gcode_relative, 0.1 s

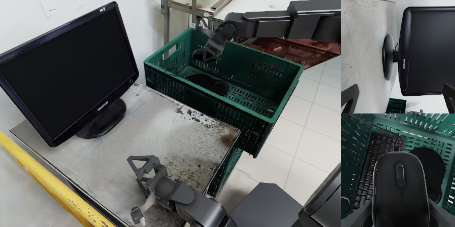R 623 -136 145, 41 13 -90, 48 -87 9, 57. L 385 390 113, 96 24 -17, 16 4 99, 99. Camera 101 502 677, 51 -43 -75, -64 -77 0

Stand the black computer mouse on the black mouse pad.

T1 G91 G1 X2.7 Y-11.9 Z-5.3 A0.0 B0.0 C0.0 S52.3
T2 G91 G1 X0.0 Y0.0 Z0.0 A0.0 B0.0 C0.0 S99.6
